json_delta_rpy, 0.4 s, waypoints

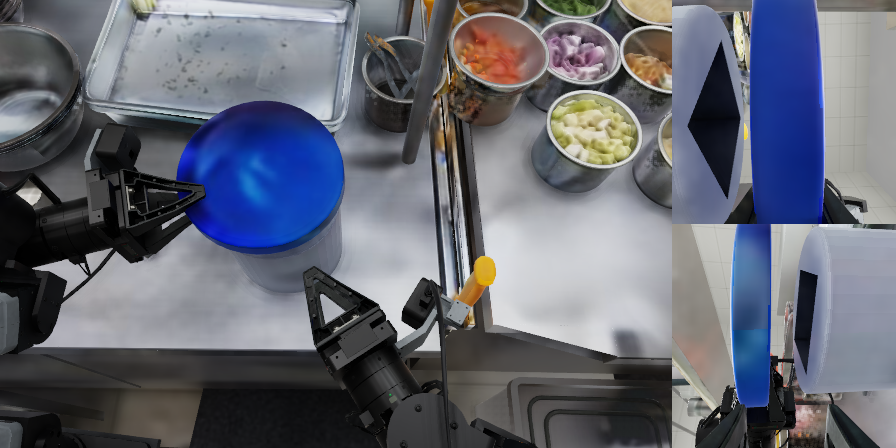R 194 -5 178, 79 61 -7, -1 -10 -100, 39. L 270 135 194, 36 -93 2, -2 1 100, 24. Camera 44 -37 667, 41 4 -91, 11 -99 0

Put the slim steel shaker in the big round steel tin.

{"right": {"position": {"x": 0.2, "y": -5.9, "z": 23.1}, "rotation": {"roll": 7.1, "pitch": -1.1, "yaw": -1.8}}, "left": {"position": {"x": -0.4, "y": -4.6, "z": 3.4}, "rotation": {"roll": 0.0, "pitch": -0.3, "yaw": -1.4}, "grip": 0.13}}
